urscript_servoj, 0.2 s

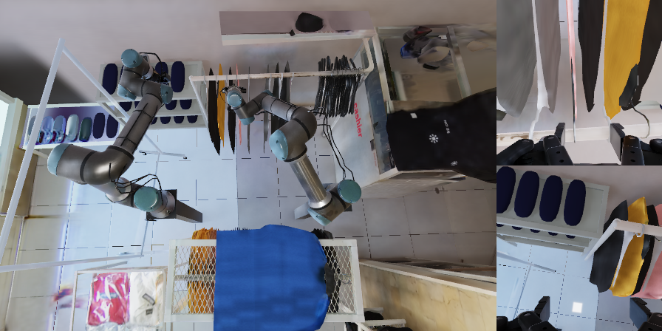R joints 253 -85 100 -117 -90 155, -584 -440 260, -20 6 -98, -14 99 9, 88. L joints -54 -37 76 -166 -112 31, -684 -63 47, -67 -3 -74, -2 -100 5, 53. Camera 200 -12 1492, -26 1 -96, 4 100 0
servoj([4.4182, -1.4808, 1.7501, -2.0493, -1.5724, 2.7003]) # right
rq_move(0) # right
servoj([-0.9375, -0.6393, 1.3210, -2.8920, -1.9515, 0.5437]) # left
rq_move(99) # left

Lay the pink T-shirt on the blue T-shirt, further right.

servoj([-0.9805, -0.5691, 1.2733, -2.9494, -1.9698, 0.4493]) # left
rq_move(101) # left
